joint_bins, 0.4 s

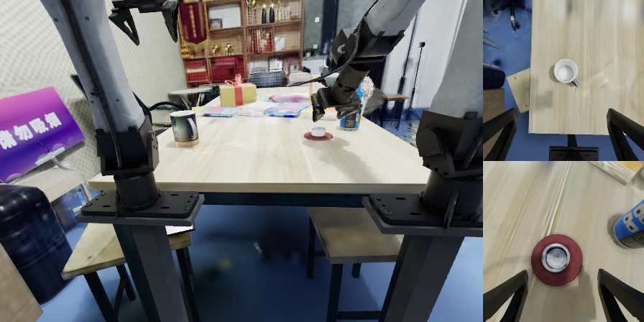R joints 14 89 46 -7 -1 -1, 380 -153 71, 62 16 -77, 27 -96 1, 76. L joints 13 77 98 -83 6 11, 279 298 305, 47 1 -88, 1 -100 -1, 98. Camera -314 14 231, 91 13 -40, 12 -99 -6

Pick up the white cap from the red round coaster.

130 130 121 140 127 128 194 128 128 128 128 128 128 255
